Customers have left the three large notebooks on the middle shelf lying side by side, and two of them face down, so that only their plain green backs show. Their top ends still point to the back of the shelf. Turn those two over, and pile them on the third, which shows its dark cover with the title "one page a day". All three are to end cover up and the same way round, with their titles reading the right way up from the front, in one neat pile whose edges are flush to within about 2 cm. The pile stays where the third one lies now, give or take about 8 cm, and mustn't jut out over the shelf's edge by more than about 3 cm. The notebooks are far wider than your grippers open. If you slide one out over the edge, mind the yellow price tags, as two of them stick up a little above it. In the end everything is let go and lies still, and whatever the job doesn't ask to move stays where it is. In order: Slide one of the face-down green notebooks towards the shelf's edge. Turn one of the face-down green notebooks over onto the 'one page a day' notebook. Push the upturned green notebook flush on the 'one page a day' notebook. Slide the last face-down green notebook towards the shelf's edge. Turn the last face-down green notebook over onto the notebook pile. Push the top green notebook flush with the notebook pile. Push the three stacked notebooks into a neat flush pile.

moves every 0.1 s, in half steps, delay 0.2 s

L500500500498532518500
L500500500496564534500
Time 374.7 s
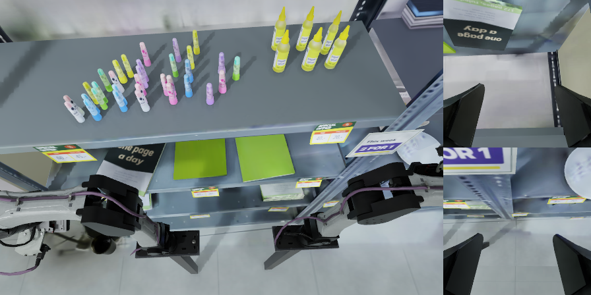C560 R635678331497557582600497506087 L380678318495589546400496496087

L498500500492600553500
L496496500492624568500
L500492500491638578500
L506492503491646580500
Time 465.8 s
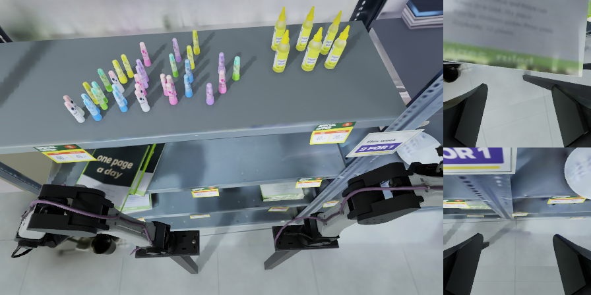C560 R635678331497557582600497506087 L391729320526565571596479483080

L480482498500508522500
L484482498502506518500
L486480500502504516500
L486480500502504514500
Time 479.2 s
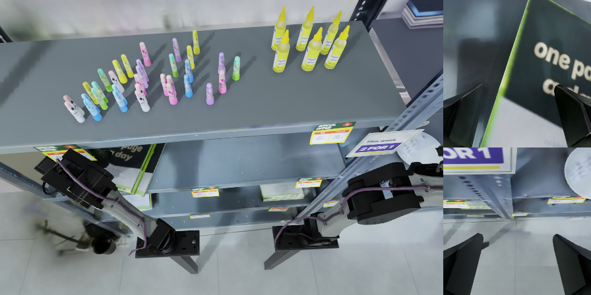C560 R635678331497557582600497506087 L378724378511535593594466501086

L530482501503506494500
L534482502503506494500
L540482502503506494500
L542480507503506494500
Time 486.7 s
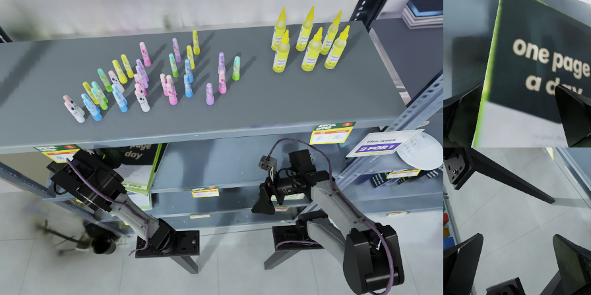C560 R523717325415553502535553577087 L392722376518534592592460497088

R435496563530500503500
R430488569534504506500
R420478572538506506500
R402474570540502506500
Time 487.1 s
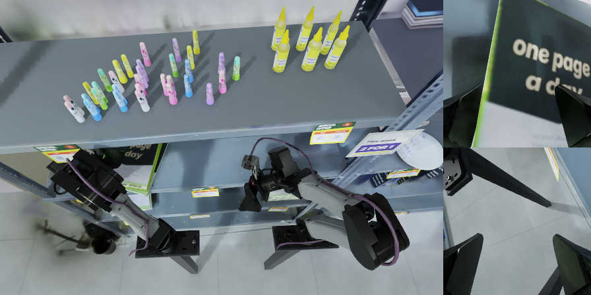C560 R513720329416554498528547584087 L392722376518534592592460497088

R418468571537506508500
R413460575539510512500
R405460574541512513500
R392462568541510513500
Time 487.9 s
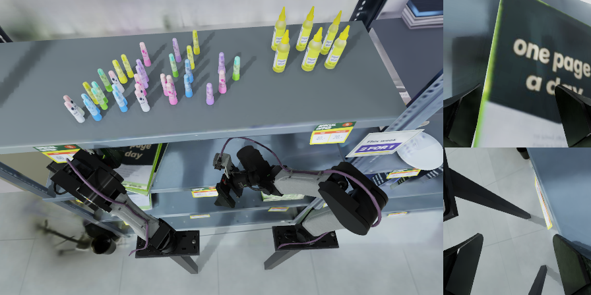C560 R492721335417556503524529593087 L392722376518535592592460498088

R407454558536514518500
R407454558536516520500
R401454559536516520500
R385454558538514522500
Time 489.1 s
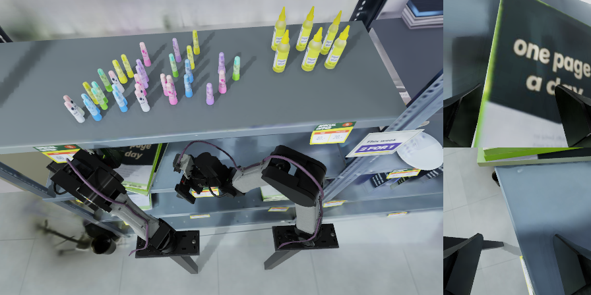C560 R459724343415549518524506597087 L392722376518535592592460498088

R421462538522504535500
R428464532519504532500
R439468527517504528500
R449472524515504524500
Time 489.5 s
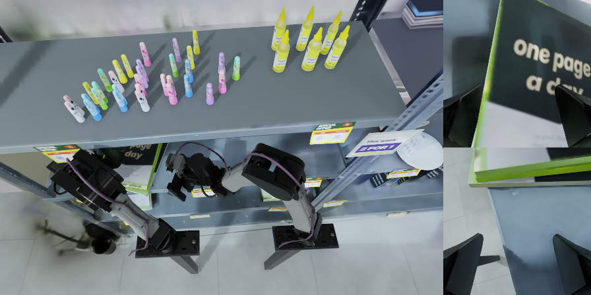C560 R450728347411542520523504597087 L392722376518535592592460498088

R455474521514506522500
R460478520512506519500
R462482520510506517500
R464484518510506517500
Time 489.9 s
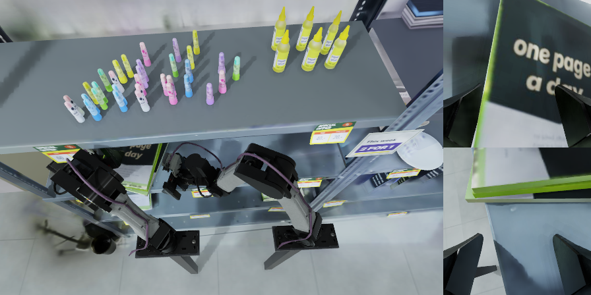C560 R444728349409536520522502597087 L392722376518535592592460498088

R466488518508506515500
R472488515508506515500
R476486513507506513500
R483486512507506511500
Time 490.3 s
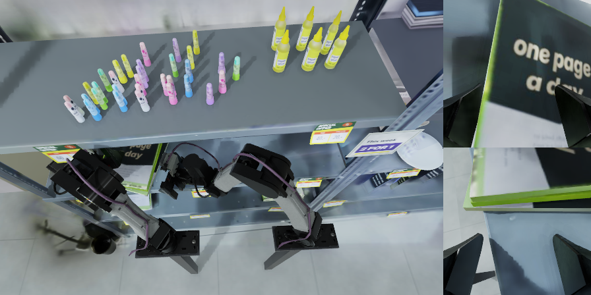C560 R441728350408533521522501598087 L392722376518535592592460498088

R483486510507506511500
R483488510507506511500
R483486510507506511500
R485486510505506511500
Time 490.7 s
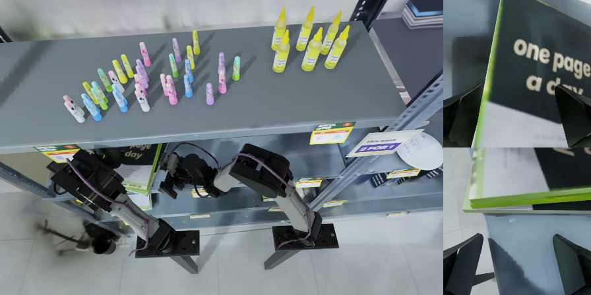C560 R440728351408532521522501598087 L392722376518535592592460498088

R489486509503506508500
R493486509503504506500
R495486508501502506500
R495486506
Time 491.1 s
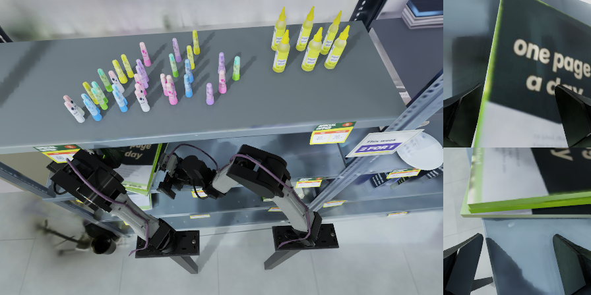C560 R439728351407530523523499597087 L392722376518535592592460498088

R496488504
R498492504
R498494502
hold
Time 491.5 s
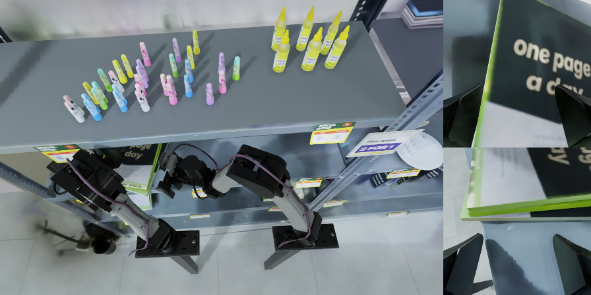C560 R438727352407528524524499597087 L392722376518535592592460498088

hold
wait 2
R496506504 L500502498500506502500
R489510507502498500500 L500504496500510504500
R483512506 L503506494500514502500
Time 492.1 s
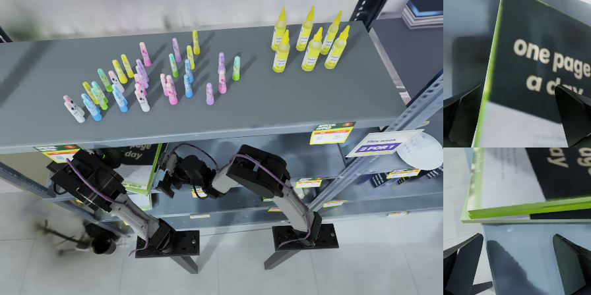C560 R438727352407527524525499597087 L392722376518535592592460497088

R481514506502498502500 L511510491498516498500
R481510504 L517516488499516492500
R479506506 L522520484497516488500
R483504504 L526524483498512486500
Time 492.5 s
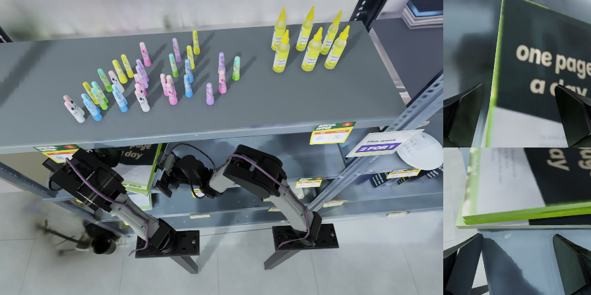C560 R435728353406526524525499597087 L390720377520535592594467492088

R488504503 L532528483498510486500
R492506499 L538528484496508483500
R490508499 L540528484496506483500
R490508499 L538528484496506483500
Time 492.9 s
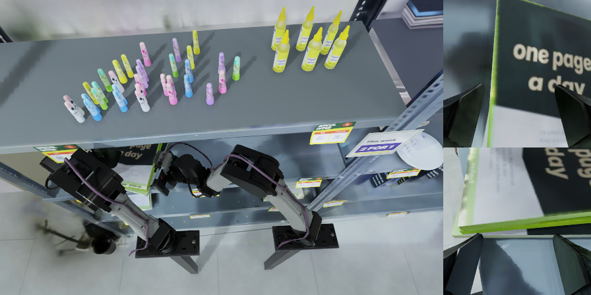C560 R433728354406524524524499597087 L390719377523535591594469488088

R492508497 L542526485498504484500
R492510497 L542524485498504484500
R492510497 L540522484498504486500
R492510497 L531514489500504486500
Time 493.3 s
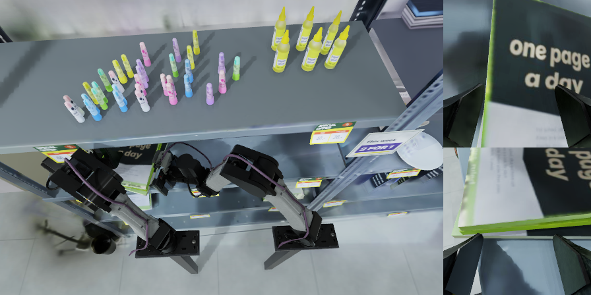C560 R432728354406524524524499597087 L391720376524536590594468488088

R494510495 L531512489500504486500
R494510495 L531512489500504486500
R494510495 L531512489500504486500
R494510495 L531512489500504486500
R494510495 L529512489500504486500
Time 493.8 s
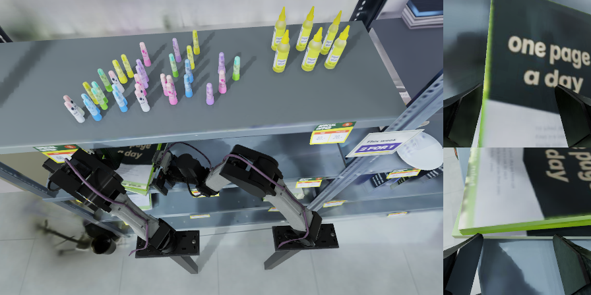C560 R432728355406523524524499597087 L392721375524536590594468488088

R494510495 L527510491498502486500
R494510495 L527510491498502486500
R494510495 L525508493496502485500
R494510495 L525508493496502483500
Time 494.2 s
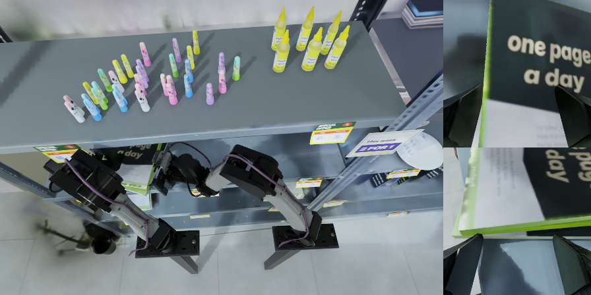C560 R432728355406523524524499597087 L392721375524535591594469487088

R494510495 L525508493494502483500
R494510495 L525508493494502483500
R494510495 L533510490492504479500
R494510495 L544512489491504473500
R494510495 L554514488490506467500
R494510495 L564516485488506460500
R494510495 L562516485488506460500
R494510495 L570516484487506456500
R494510495 L576518482487508454500
R494510495 L581518481485508450500
R494510495 L587520480484508446500
R494510495 L593520478484510444500
R494510495 L599520477483510440500
R494510495 L599520477483510440500
R494510495 L597520477483510440500
R494510495 L597518479483510440500
R494510495 L597518479483510440500
R494510495 L597518479483510440500
R494510495 L597518479483510440500
R494510495 L597518479483510440500
R494510495 L597520477483510440500
R494510495 L597520477483510440500
R494510495 L597520477483510440500
R494510495 L597518479483510440500
R494510495 L597518477483510440500
R494510495 L597518477483510440500
R494510495 L609516478483512436500
R494510495 L617512479485514432500
R494510495 L617510479485514432500
R494510495 L623508480486516430500
R494510495 L629506478486518428500
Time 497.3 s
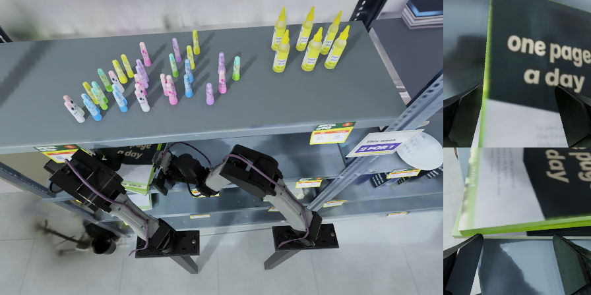C560 R432728355406523524524499597087 L392721375524534591594470487088

R494510495 L633504479486520426500
R494510495 L639502477486522424500
R496508500 L640500475487522422500
R496506504 L638498473487520422500
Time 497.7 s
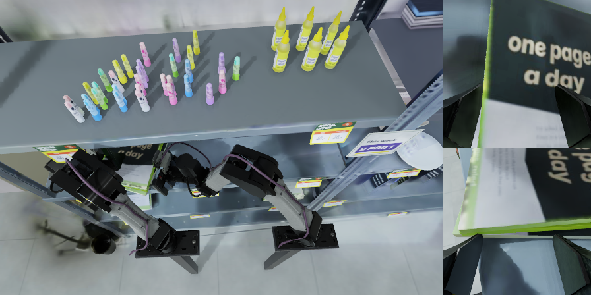C560 R432728354406524523523499597087 L393721375524534591594469486088

R495504508502504496500 L634498471487520422500
R495504508 L634498471487520422500
R495504508502506498500 L634498471487520422500
R495504508 L634498471487520422500
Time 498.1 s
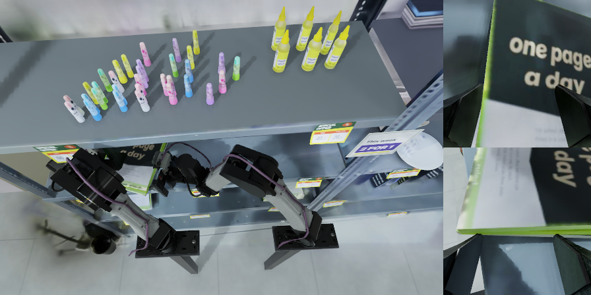C560 R432728353405525521522500598087 L395721376526533591594468484088

R495504508502506496500 L634498471487520422500
R495504508 L634498471487520422500
R495504508502506496500 L634498471487520422500
R495504508 L634498471487520422500
R495504508 L634498471487520422500
R495504508 L634498471487520422500
R495504508502506496500 L634498471487520422500
R495504508 L634498471487520422500
R495504508 L634498471487520422500
R495504508 L611502476487516434500
R495504508502506496500 L589504482488512446500
R495504508 L568504487491508457500
R495504508 L545504493491506469500
R495504508502506496500 L529506495493502477500
R495504508 L510506497494500485500
R500504504502506498500 L500504500495498489500
R504504502502508498500 L488504501494496495500
R510502501502508498500 L480496496496492498500
R518498500502508498500 L473486491498490500500
R520496498502506498500 L470480483500488500500
R523492496502506498500 L468474478500488502500
R523490494 L468472476501490508500
R523488493 L470472483503492512500
R521486492 L469474487504494515500
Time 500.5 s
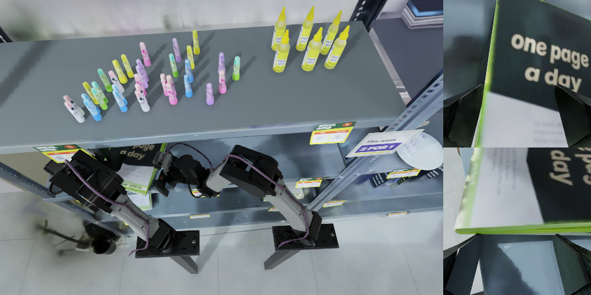C560 R433728354406524523524499597087 L394720374525533591593464488088

R519486494 L471478491504494517500
R519478494 L467476490506494519500
R519472492 L465470490506494521500
R519472494 L464472494506494521500
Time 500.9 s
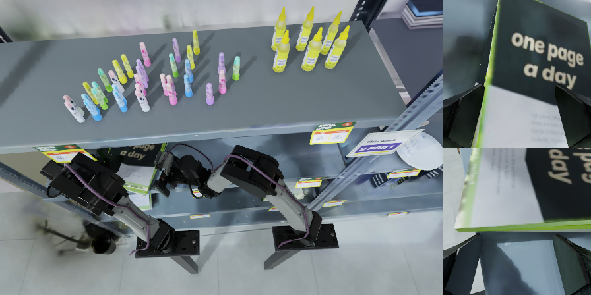C560 R434728353406524523524499597087 L393718371524532592592463490088

R517476494 L466476498506496521500
R517484494 L466482502504496521500
R517490494 L466486502504496521500
R517490494 L466486502504496521500
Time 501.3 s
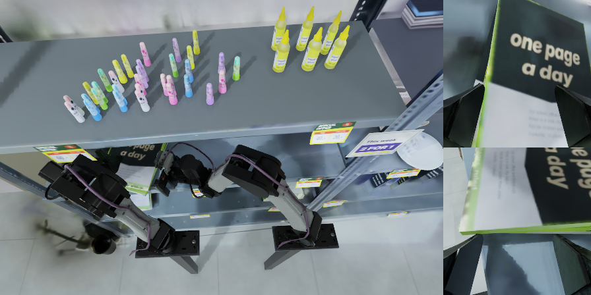C560 R434726353405523524524499597087 L393717370523531592592463490088

R517490494 L466486502504496521500
R513490495 L467486504504496521500
R506496499 L473488505502496516500
R504504498 L475490507502498514500
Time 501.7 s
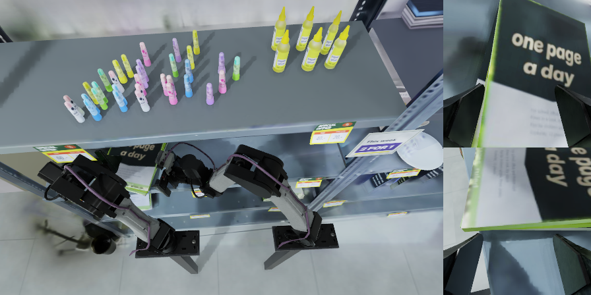C560 R435725353406524524524499597087 L393716369522531592593464490088

R504510498 L477494506501498512500
R502508498 L479494506501498510500
L483496504499498508500
L492500503
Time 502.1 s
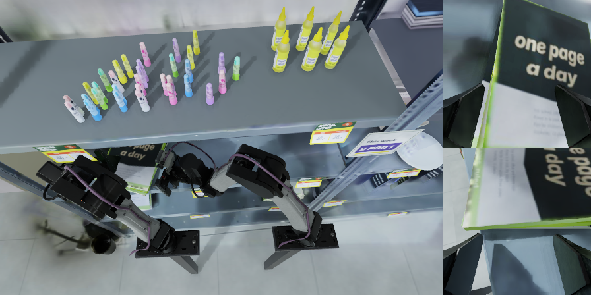C560 R436725353406525524525499597087 L391715369520532593594468490088

hold
hold
hold
hold
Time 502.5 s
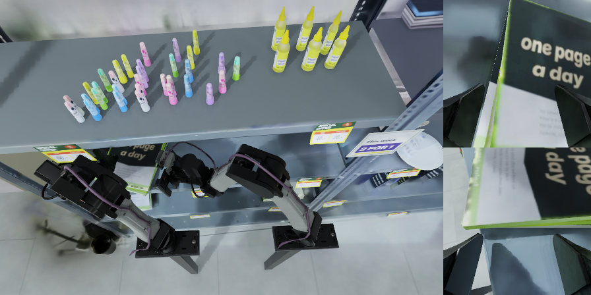C560 R436725353406525524525499597087 L389715370518532593595471491088

R492498501500504502500 L497498472502500504500
R486500502500506502500 L494498445501500508500
R479498504500508502500 L493496419501498510500
R473498505500508502500 L504494410501502508500
R469498509500508502500 L522494412499506506500
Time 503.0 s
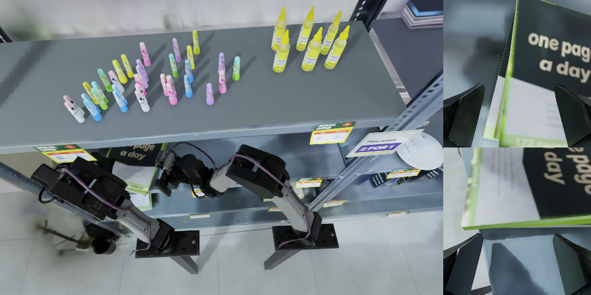C560 R436725353407525526526499596087 L385715365514533593597477494088

R471504511498506500500 L536492415500508504500
R479514510 L550488417500508502500
R483518508 L559484420500506502500
R487520507 L565482427500506500500
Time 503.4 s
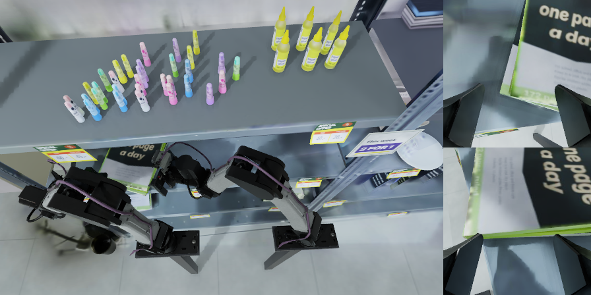C560 R433722353407524528528497596087 L382714350508537593599487497088

R489522507 L565484439500506498500
R489522507 L568492449499506494500
R489522505 L562498469499506488500
R492522503 L559500474500504486500
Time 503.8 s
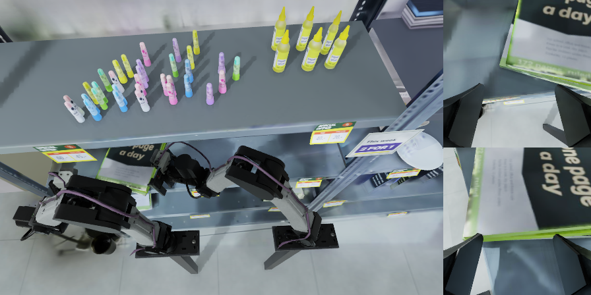C560 R432722353407524528529497596087 L385711338504539592600497497088

R498518500 L557502476498502484500
R500514498 L553502476498500484500
R502514498 L553502478498500484500
R502514498 L554506482498500482500
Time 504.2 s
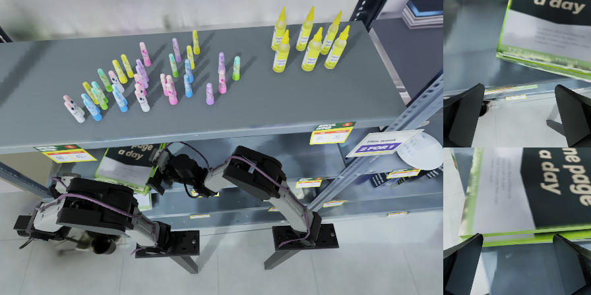C560 R431723354407524529530499595087 L387710334504540592600500496088

R502514498 L554508482498500480500
R502512498 L556508484500500480500
R504512496 L556508484500500478500
R504512496 L553506490500502478500
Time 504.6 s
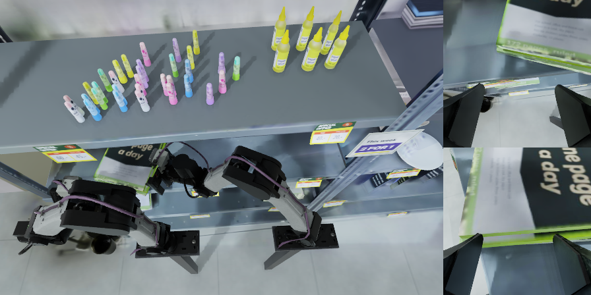C560 R431723354407523529530499595087 L388710331502542591600504496088

R504512496 L551506496500502478500
R504512496 L548506501503502476500
R504512496 L546506501503500476500
R504512496 L544504503503500476500
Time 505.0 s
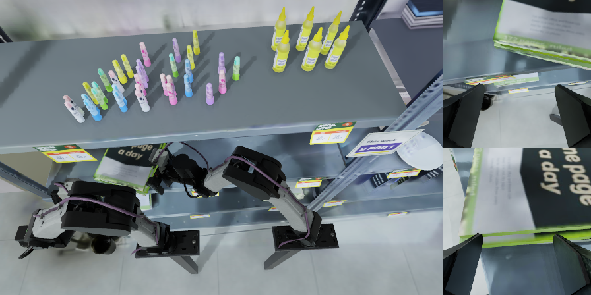C560 R431723354407523529530499595087 L389710329502542591600505496088

R504512496 L544504503503498476500
R504512496 L540504502502498478500
R504512496 L532502502502498482500
R504512496 L518498502501500488500
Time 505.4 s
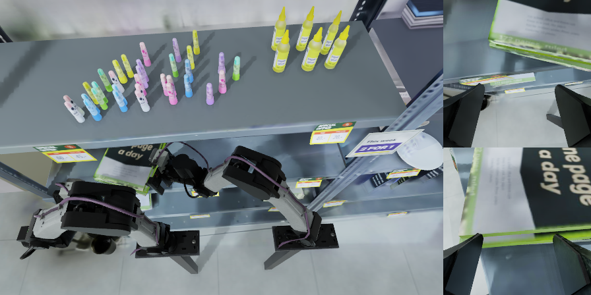C560 R431723354407523529530499595087 L391710329504542591600501495088

R504512496 L510496501501500492500
R504512496 L504498500
R504512496
R504512498
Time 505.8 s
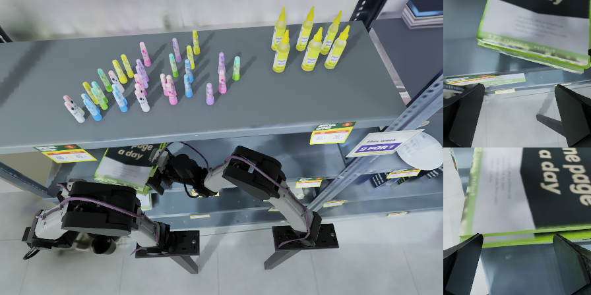C560 R431723354407523529530499595087 L395710329506542591600495496088

R504512496 L496498502
R504512496 L496500502
R504512496 L496500502
R504512496 L496500502
R504512496 L496500502
R504512496 L496500502
R504512496 L496500502
R504512496 L496498502
R504512496 L496498502
R504512496 L496500502
R504512496 L496500500
R504512496 L496500500
R513500495 L496500500
R521486492 L496500502
R544476485497498492500 L496500500
R567464479497498488500 L496500500
R588458472496496483500 L496500500
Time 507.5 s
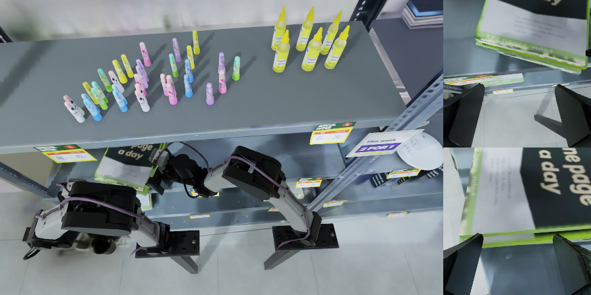C560 R431723354407523529530499595087 L395710329507542591600494496088

R587438476499496490500
R572420482502496498500
R570418482504496502500
R576426482502498500500
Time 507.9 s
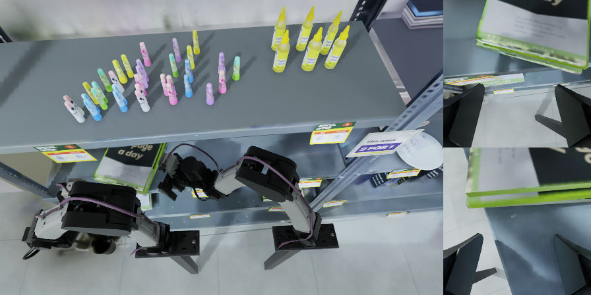C560 R442726349411537528530500595087 L395710329506542591600494496088

R582436483502498500500
R584440483502500500500
R584442485502500500500
R580448485502500500500
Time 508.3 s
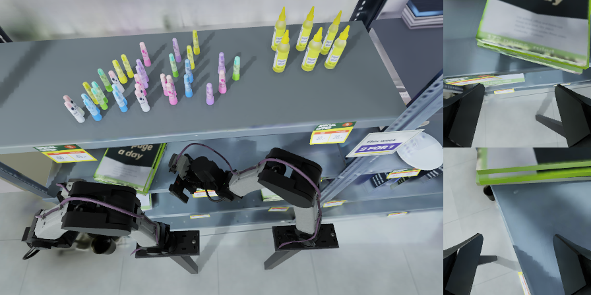C560 R454720345413541528530500595087 L395710329506542591600494496088

R557452492
R549458493502500504500
R545464493
R547464493502502504500
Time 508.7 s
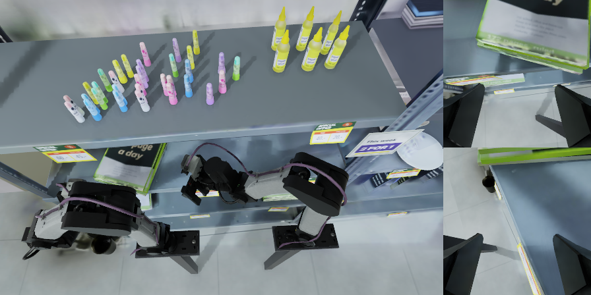C560 R466717341415545528531499595087 L395710329506542591600494496088

R541460496503502506500
R532458500503500508500
R530462501503500508500
R528464501503500506500
